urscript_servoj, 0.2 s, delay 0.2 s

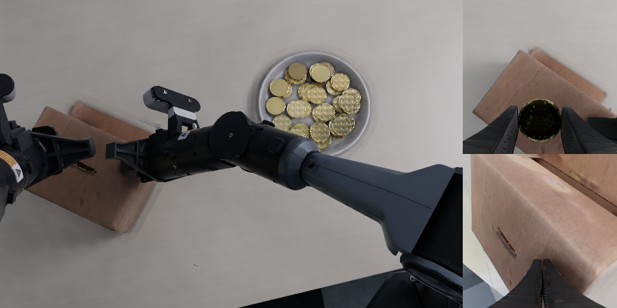R joints 39 119 -75 78 25 -8, 294 137 116, 14 75 -64, -13 -63 -77, 0. L joints -24 78 -65 13 57 -24, 316 217 246, 47 1 -88, -3 -100 -3, 33. Camera 144 7 769, 20 -4 -98, -20 -98 0
servoj([0.6829, 2.0705, -1.3012, 1.3546, 0.4398, -0.1460]) # right
rq_move(255) # right
servoj([-0.4106, 1.3603, -1.1274, 0.2183, 0.9887, -0.4240]) # left
rq_move(172) # left

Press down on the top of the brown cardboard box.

servoj([-0.4119, 1.1769, -0.7088, 0.4965, 0.4011, -0.4501]) # left
rq_move(180) # left
